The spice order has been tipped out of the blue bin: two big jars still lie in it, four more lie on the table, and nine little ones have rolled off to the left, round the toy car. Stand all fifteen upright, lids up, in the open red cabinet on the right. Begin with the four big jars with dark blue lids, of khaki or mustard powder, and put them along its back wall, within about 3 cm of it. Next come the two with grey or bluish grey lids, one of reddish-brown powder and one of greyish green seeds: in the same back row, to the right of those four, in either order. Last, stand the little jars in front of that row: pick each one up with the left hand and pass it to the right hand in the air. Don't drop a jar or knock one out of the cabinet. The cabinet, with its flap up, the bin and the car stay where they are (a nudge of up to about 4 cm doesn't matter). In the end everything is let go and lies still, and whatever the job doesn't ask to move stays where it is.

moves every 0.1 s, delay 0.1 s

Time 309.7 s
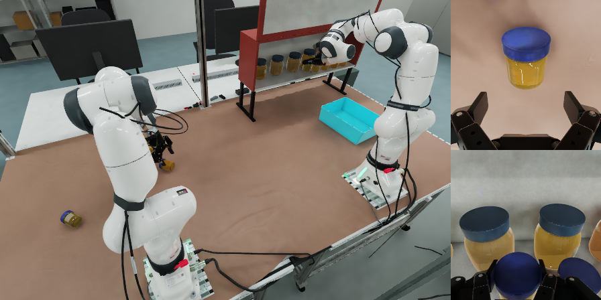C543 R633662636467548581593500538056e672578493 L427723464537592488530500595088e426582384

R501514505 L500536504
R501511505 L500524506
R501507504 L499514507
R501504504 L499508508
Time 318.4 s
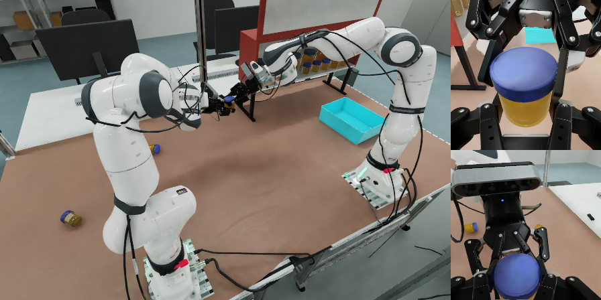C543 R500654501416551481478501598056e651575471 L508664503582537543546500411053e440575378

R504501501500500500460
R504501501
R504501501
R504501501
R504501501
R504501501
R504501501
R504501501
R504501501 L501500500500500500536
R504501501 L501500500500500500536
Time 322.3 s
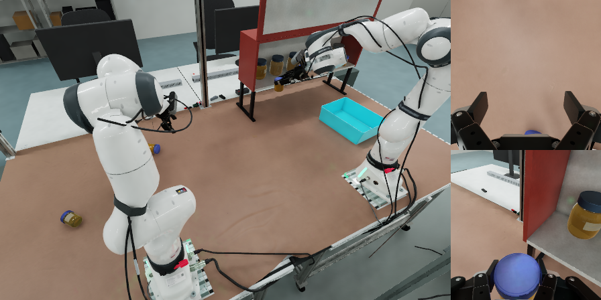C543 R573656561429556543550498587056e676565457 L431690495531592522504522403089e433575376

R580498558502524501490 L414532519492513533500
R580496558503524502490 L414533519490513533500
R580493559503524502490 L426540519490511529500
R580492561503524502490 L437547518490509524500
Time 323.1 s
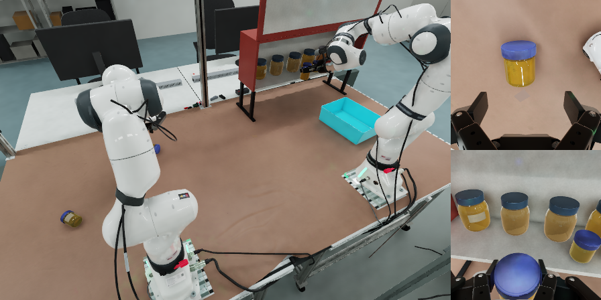C543 R621652597455547576586500550056e678566464 L392714496485599503476499403089e428588392

R493516586499507500490 L494507517502501505500
R476523583498503499490 L495501515502500504500
R475526569497502498490 L496500514502500504500
R479524556497501497490 L496501512502500504500
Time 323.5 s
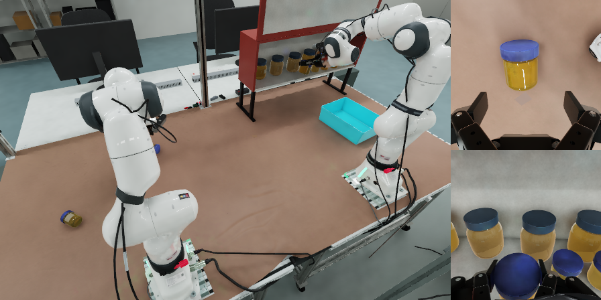C543 R618654619458544579589502546056e675570479 L391715497484599503476499403089e427590395

R488518536497501497490 L498503511501500503500
R496511521498501496490e485513519 L499504508
R501506510498501496490e489506508 L499505506
R503503504498501496490 L498504503
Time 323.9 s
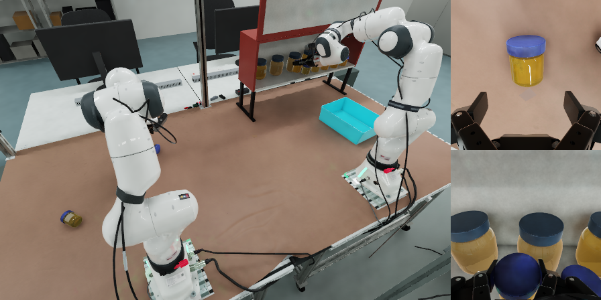C543 R614657627458545579589502546056e671575489 L391715500482598504476500403089e428591396

R504503502498501497490 L498502501
R505504502498500497490
R506504503 L500498499
R504504503 L501497499
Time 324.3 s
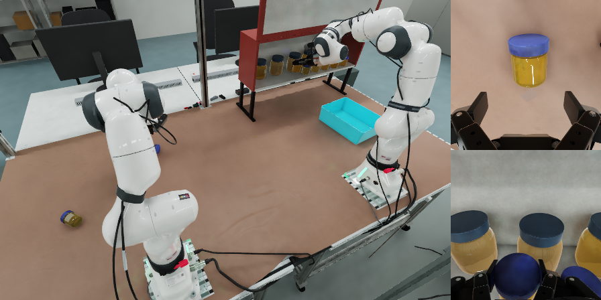C543 R614657627459546579589501545056e670576489 L390716500482598504476500403089e427592396

R502504502 L501498498
R500504502 L501498498
R499503501 L501498498
R499501501 L501498498
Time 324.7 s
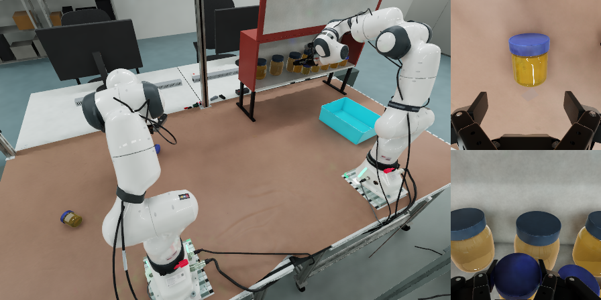C543 R615658628460547578589500546056e670576490 L390716500482598504476500403089e427592396

L501498498
L501498498
L501498498
L501498498
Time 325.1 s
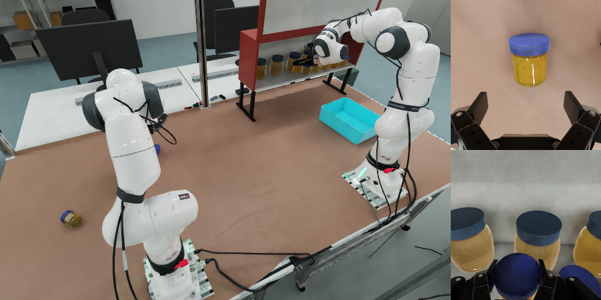C543 R615658628460547578589500546056e669576490 L390716500482598504476500403089e427592396

L501499497
L501499497
L501500497
L501500497
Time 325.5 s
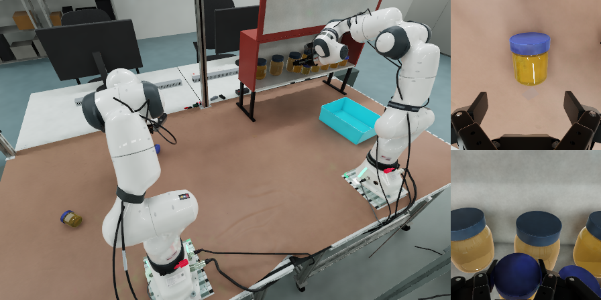C543 R615658628460547578589500546056e669576490 L390716500481598505476500403089e427592396

L501501497
L501501497
L501500497
L501500498
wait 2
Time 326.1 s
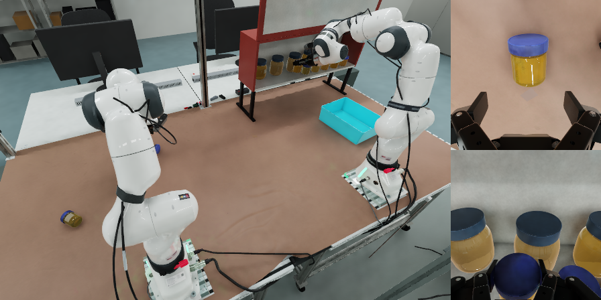C543 R615658628460547578589500546056e669576490 L391716500482598504476500403089e427592396

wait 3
R499505501
R499510502
R499515503
R499519503
R498520504e486505503
R498518503e485505501
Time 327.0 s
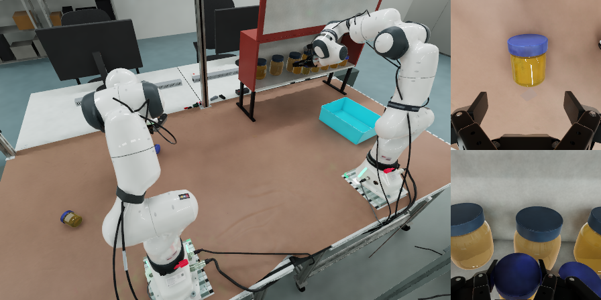C543 R615662628460548578589500546056e668577491 L391716500482598504476500403089e427592396

R497515502
R497513500
R498509501
R501505502
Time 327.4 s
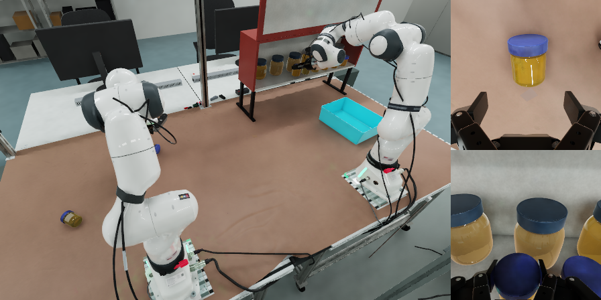C543 R614665628460549578589499546056e665578491 L391716500482598504476500403089e427592396

R502503502
R501502502
R500502501
R500502501
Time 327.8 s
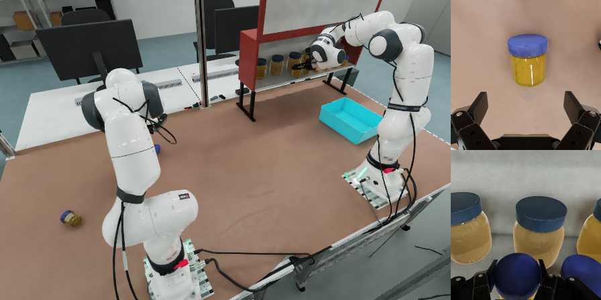C543 R614666629460548578589499546056e665578491 L391716500482598504476500403089e427592396

R500503501501501502514
R500502500501501501514
R500502500501500500514
R500502499501500499510
